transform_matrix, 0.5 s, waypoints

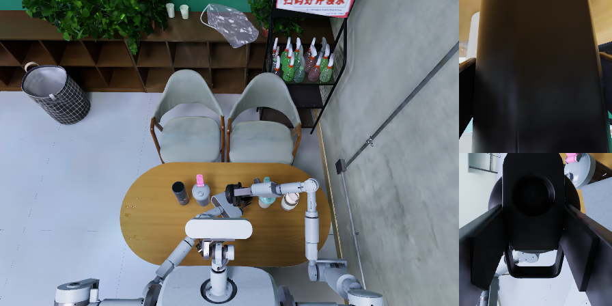R 456 -65 384, 5 89 -46, 18 -46 -87, 41. L 521 -99 108, 51 -69 -51, 80 60 -3, 81. Camera 65 -22 1526, 46 0 -89, 1 -100 0
right matrix: 0.982 0.185 0.051 0.456 0.041 -0.462 0.886 -0.065 0.187 -0.868 -0.461 0.384; gripper: 0.041
left matrix: -0.335 0.796 0.505 0.521 0.391 0.605 -0.694 -0.099 -0.857 -0.035 -0.514 0.108; gripper: 0.081

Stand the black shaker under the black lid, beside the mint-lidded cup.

right matrix: 0.982 0.181 0.049 0.456 0.039 -0.453 0.891 -0.063 0.184 -0.873 -0.452 0.386; gripper: 0.000
left matrix: -0.336 0.787 0.517 0.528 0.388 0.616 -0.685 -0.105 -0.858 -0.030 -0.513 0.106; gripper: 0.040
